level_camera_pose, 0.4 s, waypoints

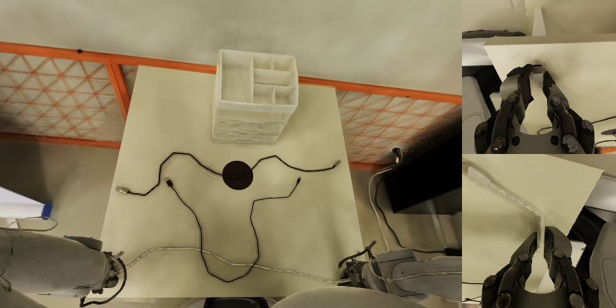R 453 848 31, -1 100 -1, 18 0 -98, 9. L -211 848 47, 0 100 0, 3 0 100, 13. Camera 863, 12 89 44, 99 -14 0
R613712258499600499518500402009 L447712262500600500503500600013

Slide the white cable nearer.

R613712258499600499518500402005 L447712262500600500503500600000
